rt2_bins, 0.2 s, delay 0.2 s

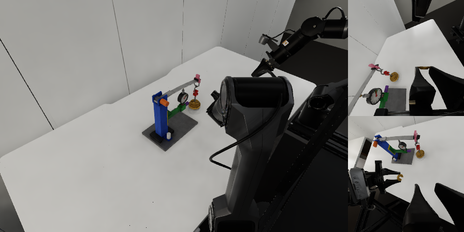R 219 -185 250, 44 47 -77, 25 -88 -40, 37. L 229 -60 179, 29 -82 -48, -91 -9 -40, 28. Camera -30 517 686, 50 -52 -69, -72 -69 0

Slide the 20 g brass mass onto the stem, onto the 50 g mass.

0 130 109 136 109 116 117 160 133 127 119 149 113 118 255
